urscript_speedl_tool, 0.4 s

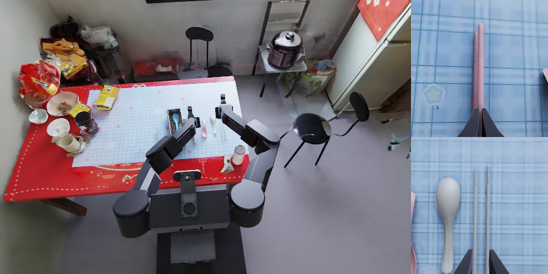R 94 1134 814, -4 90 43, 100 0 8, 13. L -93 1232 818, 5 83 55, 99 -11 9, 2. Camera 1259, -1 87 50, 100 1 0

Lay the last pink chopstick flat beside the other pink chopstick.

speedl(in_tool([0.000, 0.000, 0.000, 0.00, 0.00, 0.00]), a=5) # right
rq_move(218) # right
speedl(in_tool([-0.013, -0.009, 0.019, -0.01, 0.00, -0.03]), a=5) # left
rq_move(255) # left
